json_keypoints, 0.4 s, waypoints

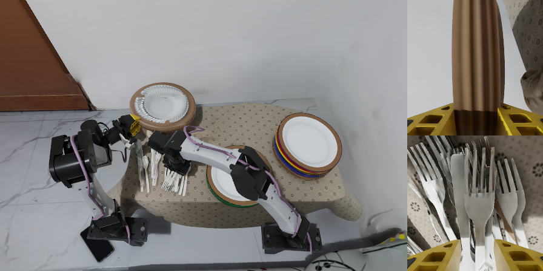R 232 122 49, 12 7 -99, -37 -92 -11, 28. L 381 288 138, 69 -72 -8, -7 4 -100, 29. Camera -159 19 965, 51 1 -86, 5 -100 2
{"right": {"points": [217.6, 113.9, 167.8, 241.2, 144.3, 51.6, 223.7, 100.3, 46.4]}, "left": {"points": [297.9, 374.6, 147.8, 379.1, 289.3, 113.8, 382.5, 287.3, 163.0]}}

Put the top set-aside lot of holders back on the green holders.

{"right": {"points": [210.4, 51.0, 216.7, 248.2, 94.0, 104.8, 211.9, 29.4, 92.8]}, "left": {"points": [298.1, 374.7, 147.8, 380.1, 288.7, 128.4, 381.5, 287.9, 148.3]}}
